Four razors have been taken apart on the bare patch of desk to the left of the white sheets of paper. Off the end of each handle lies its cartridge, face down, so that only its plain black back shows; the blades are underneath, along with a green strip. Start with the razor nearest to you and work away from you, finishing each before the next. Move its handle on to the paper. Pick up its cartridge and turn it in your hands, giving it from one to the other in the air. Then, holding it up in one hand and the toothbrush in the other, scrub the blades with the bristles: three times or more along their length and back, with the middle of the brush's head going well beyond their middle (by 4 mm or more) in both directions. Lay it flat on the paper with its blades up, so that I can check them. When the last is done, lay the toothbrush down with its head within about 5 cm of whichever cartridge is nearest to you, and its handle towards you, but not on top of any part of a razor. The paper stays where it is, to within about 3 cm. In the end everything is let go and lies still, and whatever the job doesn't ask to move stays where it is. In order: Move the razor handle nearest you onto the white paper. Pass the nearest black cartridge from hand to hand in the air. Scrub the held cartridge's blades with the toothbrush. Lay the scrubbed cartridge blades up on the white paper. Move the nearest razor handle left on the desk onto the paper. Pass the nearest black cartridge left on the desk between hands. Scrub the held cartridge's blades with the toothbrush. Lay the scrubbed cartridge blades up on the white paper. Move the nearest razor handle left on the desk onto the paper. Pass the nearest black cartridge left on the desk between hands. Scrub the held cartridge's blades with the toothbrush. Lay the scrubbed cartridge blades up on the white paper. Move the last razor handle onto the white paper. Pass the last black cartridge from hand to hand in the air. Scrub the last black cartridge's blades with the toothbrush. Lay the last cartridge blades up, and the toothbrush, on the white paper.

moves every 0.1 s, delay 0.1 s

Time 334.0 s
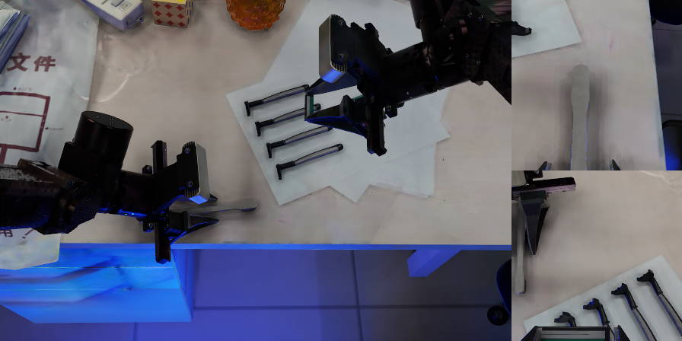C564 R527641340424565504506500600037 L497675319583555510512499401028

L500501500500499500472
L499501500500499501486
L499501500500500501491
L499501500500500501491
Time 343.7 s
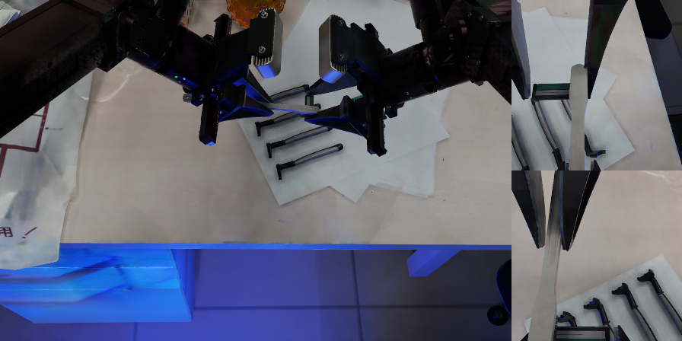C564 R527641340424565504506500600037 L514638339578562495493502400010

L499505514
L499506515
L499505513
L499505509
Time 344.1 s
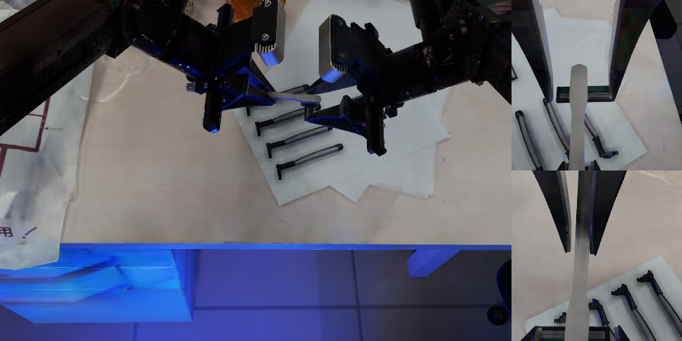C564 R527641340424565504506500600037 L515638343578562496493502400010

L498505501
L499505496
L498505493
L498505491
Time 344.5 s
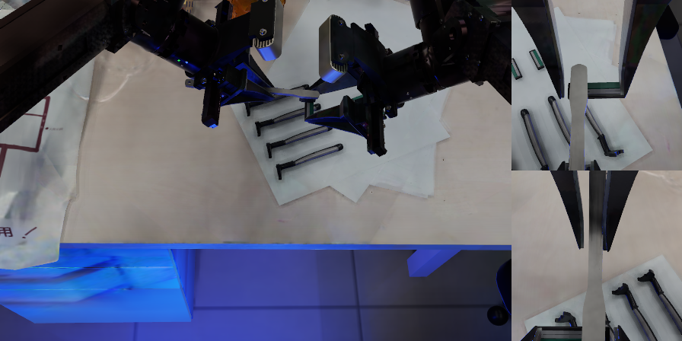C564 R527641340424565504506500600037 L514638344578562496493502400010

L499505494
L499504498501499503491
L499504500501499503491
L499504501
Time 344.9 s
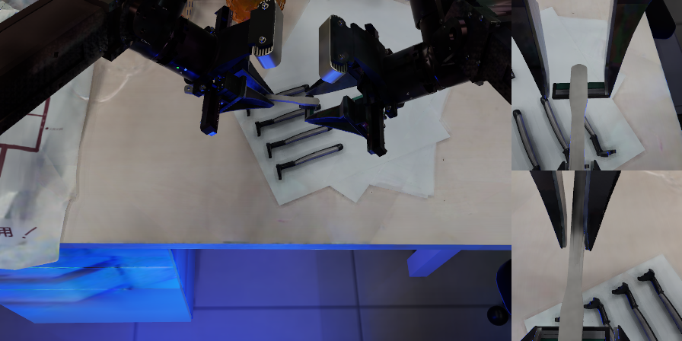C564 R527641340424565504506500600037 L514638342578562496493502400010

L499504500
L499504500
L499504501
L499504500
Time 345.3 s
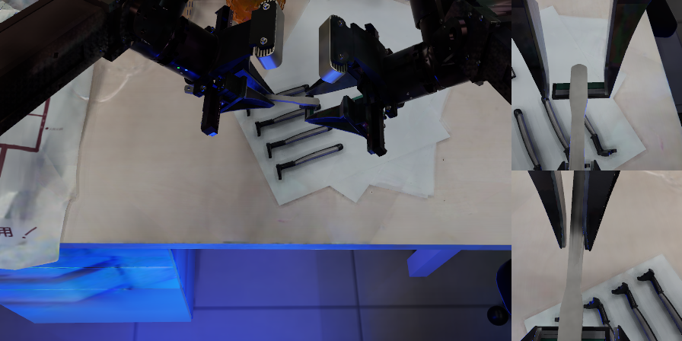C564 R527641340424565504506500600037 L514638342578563496493503400010

L498504500
L498504501
L499503500
L499503500
L499503500
L499503500
L499503500
L499503500
L499502500
L499502500
L499502500
L499502500
L499502500
L499502500
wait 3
L497497500
L495492500
L488488498
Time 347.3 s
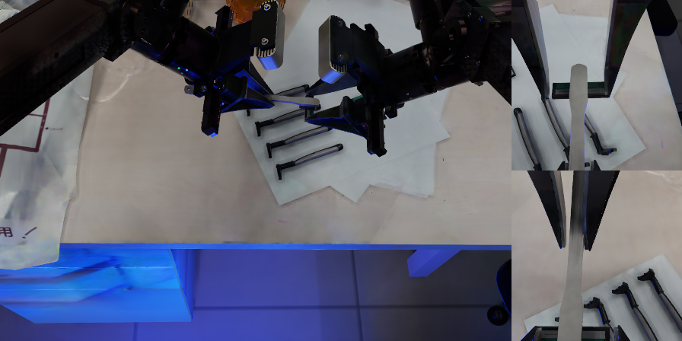C564 R527641340424565504506500600037 L514638341577564496493502400010

L481487494
R505505509500506500490 L482491493501496497491
R510510517500512499490 L489494492502492495491
R519521531499524497490 L505488495505489491491
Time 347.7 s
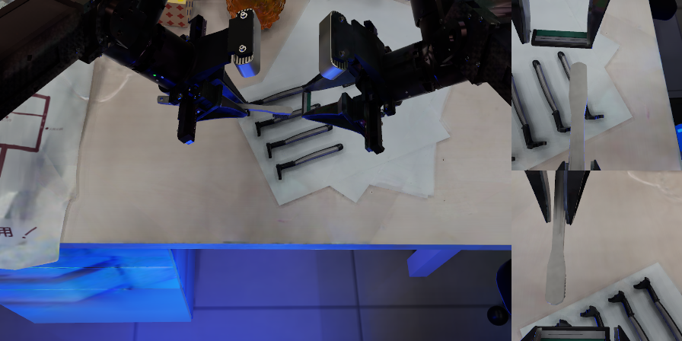C564 R526641341422562506508499600037 L505641338572569498500498400010

R526527542498533497490 L514485498506486489491
R529530550499538496490 L518487500506484489491
R531529553499540497490 L517487501505484489491
R531529554499541497490 L516486501506484489491
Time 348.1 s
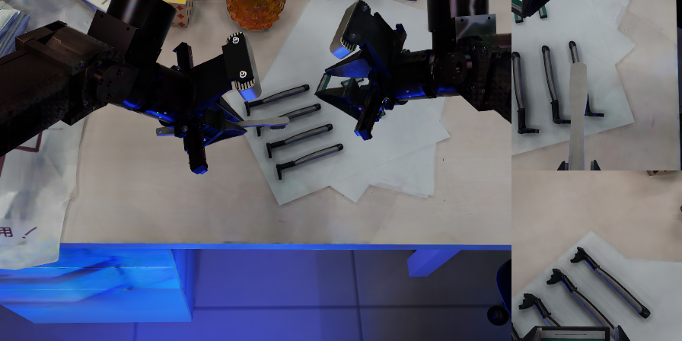C564 R534648356429562534543501590037 L506645335572568515520500402010

R532531553498541498490 L516486500506484489491
R533531551498540498490 L517486500506484489491
R533530549499540498490 L517486500505483489491
R526530539499532497490 L516486500505483489491
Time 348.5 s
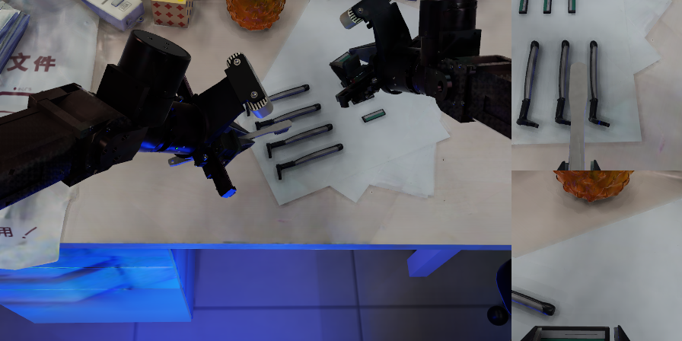C564 R543659374451563560579502561037 L508649333567566534543503410010

R519528530500523497490 L516485499505484489491
R512528518500514497490 L515483501505488490491
R509527511500508497490 L514482502505492490491
R507521506501505497490 L512480503505497491491
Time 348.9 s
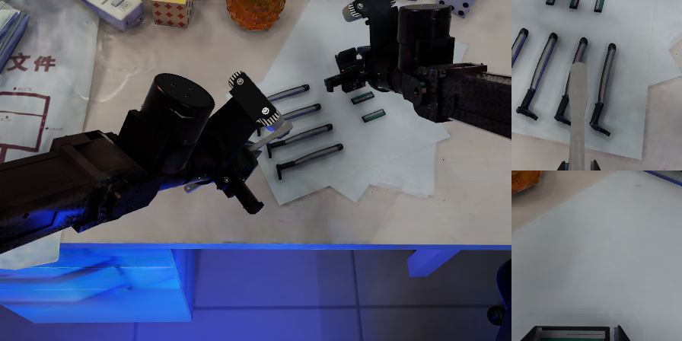C564 R547669383465564569590503543037 L510651332559564549561504421010

R507517504501505497490 L511479502504501491491
R507513502500505497490 L512478502504503491491
R508512501500505496490 L512479501504503492491
R508509501500505496490 L511479501504503492491
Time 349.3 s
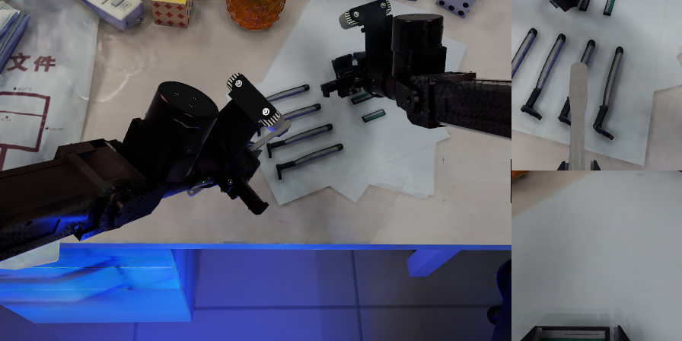C564 R547673384465563569590503543037 L510652332558563552564504424010

R508507501500505496490 L511480501503504492491
R508507501499504496514 L509485501502503494491
R508507500499504496512 L506491501501502497491
R508507500499505496510 L503494501
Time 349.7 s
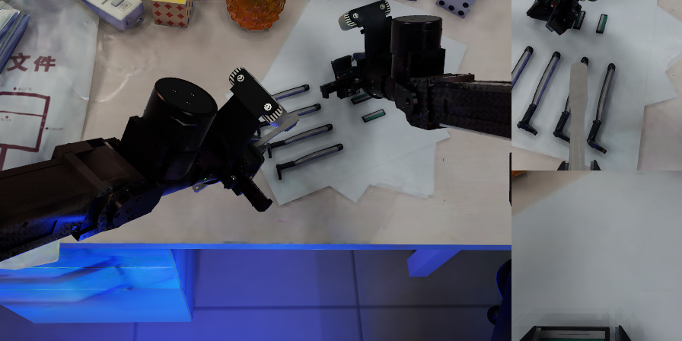C564 R547674384466563570591502542043 L512648332562559552563503422010

R506506500499504497500 L501497501
R503504500
R502502499
hold
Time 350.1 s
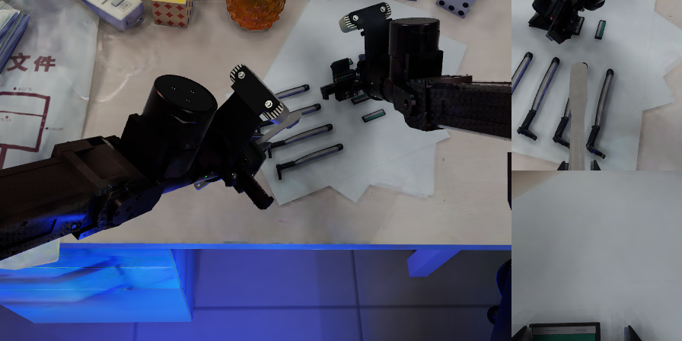C564 R548675384469564570592500540048 L513647332563558552563502422010

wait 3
R502493499
R503486497
R508472493500500500507
R512460491502500501507
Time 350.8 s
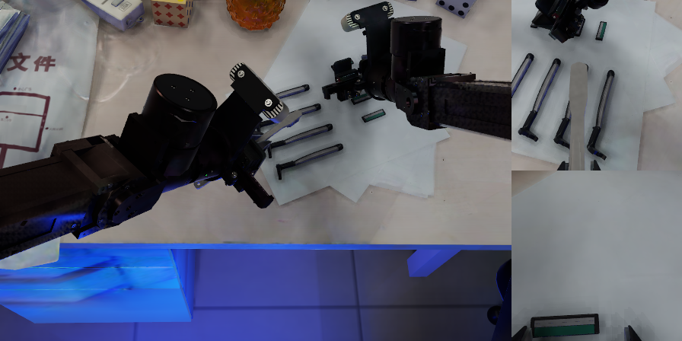C564 R549673383471566570592500539049 L513647333563558552563502422010

R524458484503501501500 L507502501500497500491
R534462477502502501500 L513504503500493500491
R540465474502502501500 L525510506500487500491
R540464473503502501500 L532514509499481500491
